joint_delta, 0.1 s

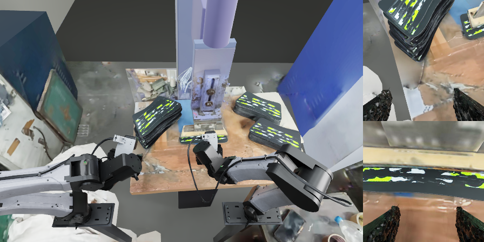R joints 50 79 18 14 34 30, 259 -155 33, 80 6 -60, 9 -100 2, 57. L joints -74 55 40 -44 -40 -47, 168 124 149, 73 -20 -66, -27 -96 -1, 62. Camera -176 -43 853, 57 -1 -82, -1 -100 0

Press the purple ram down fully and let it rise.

R530392514364514477488 L500500500500500500499
